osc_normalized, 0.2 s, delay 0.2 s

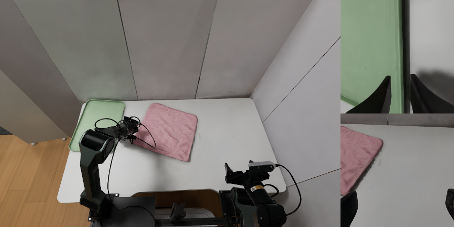R 108 -287 256, 84 4 -54, 6 -100 3, 100. L 355 289 49, 21 50 -84, -10 -85 -52, 22. Camera -105 23 981, 55 -4 -84, -3 -100 2

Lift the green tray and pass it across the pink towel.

[0.000, 0.000, 0.000, 0.000, 0.000, 0.000, -1.00, -0.005, -0.003, -0.001, 0.000, 0.000, 0.000, 0.58]
